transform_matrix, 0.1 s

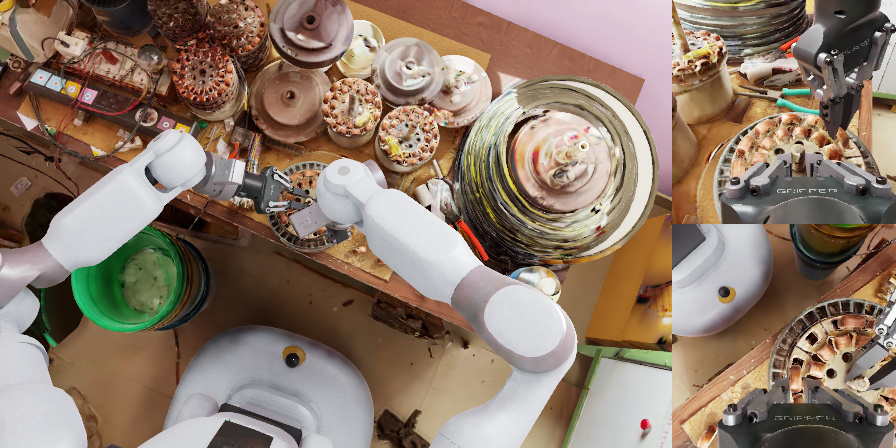R 431 13 77, -11 11 -99, 68 74 0, 15. L 471 59 80, 14 -76 -64, -98 -17 0, 15. Camera 295 -47 1351, 12 3 -99, 33 -94 1
right matrix: -0.727 0.677 -0.113 0.431 0.669 0.736 0.105 0.013 0.155 0.001 -0.988 0.077; gripper: 0.015
left matrix: 0.109 -0.985 0.135 0.471 -0.630 -0.174 -0.757 0.059 0.769 -0.003 -0.639 0.080; gripper: 0.015

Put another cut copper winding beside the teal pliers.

right matrix: -0.729 0.675 -0.114 0.431 0.667 0.738 0.105 0.013 0.154 0.000 -0.988 0.077; gripper: 0.000
left matrix: 0.110 -0.985 0.135 0.472 -0.630 -0.174 -0.757 0.059 0.769 -0.002 -0.639 0.080; gripper: 0.000
